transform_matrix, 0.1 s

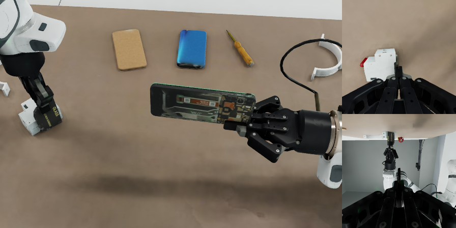R 444 -76 148, 7 100 2, -100 7 0, 9. L 520 300 64, -9 -8 -99, -73 -67 12, 2. Camera 9 4 717, 62 4 -79, 7 -100 1
right matrix: -0.004 -0.997 0.072 0.444 0.017 0.072 0.997 -0.076 -1.000 0.005 0.017 0.148; gripper: 0.009
left matrix: 0.675 -0.733 -0.088 0.520 -0.738 -0.670 -0.079 0.300 -0.001 0.119 -0.993 0.064; gripper: 0.002

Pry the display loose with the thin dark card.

right matrix: -0.001 -0.997 0.073 0.444 0.013 0.073 0.997 -0.077 -1.000 0.002 0.013 0.148; gripper: 0.000
left matrix: 0.675 -0.733 -0.088 0.519 -0.738 -0.670 -0.079 0.301 -0.001 0.119 -0.993 0.071; gripper: 0.000
